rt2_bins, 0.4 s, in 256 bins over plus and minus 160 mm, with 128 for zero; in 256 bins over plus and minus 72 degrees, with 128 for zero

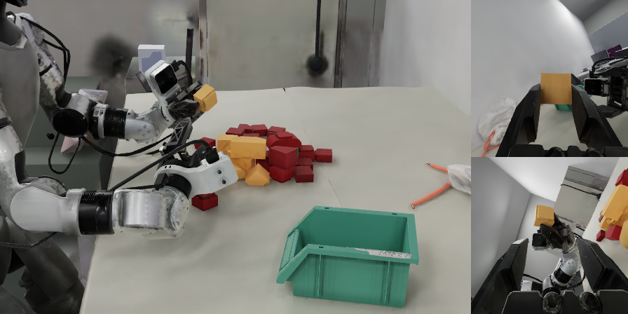R 302 -22 128, 26 90 35, 35 25 -90, 53. L 320 52 168, 39 -82 42, -70 -56 -43, 31. Camera 307 -1015 516, 6 92 -39, 100 -6 0

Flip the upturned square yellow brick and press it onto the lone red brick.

0 133 139 137 143 138 134 93 128 128 128 128 128 128 255
